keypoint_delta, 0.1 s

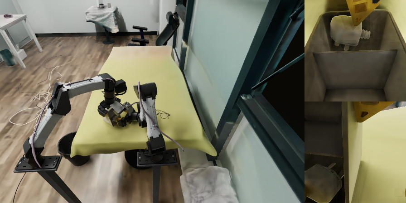R -210 787 747, -92 22 31, 33 2 94, 93. L -270 724 729, -18 98 9, -52 -2 -85, 86. Camera 815, 0 66 75, 100 0 0

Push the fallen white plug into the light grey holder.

R500498504498503502505501509 L503497497527502515502501471
